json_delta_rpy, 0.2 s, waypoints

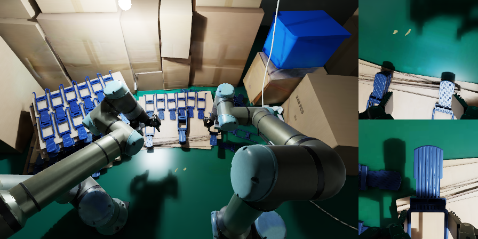R 469 -142 89, 0 0 -100, 4 100 0, 56. L 349 179 207, 6 -29 -95, -25 92 -30, 77. Camera -108 13 992, 57 4 -82, 9 -100 2

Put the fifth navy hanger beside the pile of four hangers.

{"right": {"position": {"x": 42.9, "y": 0.1, "z": -12.9}, "rotation": {"roll": 0.0, "pitch": 0.0, "yaw": 2.4}, "grip": 0.42}, "left": {"position": {"x": -0.2, "y": 0.1, "z": 0.2}, "grip": 0.87}}
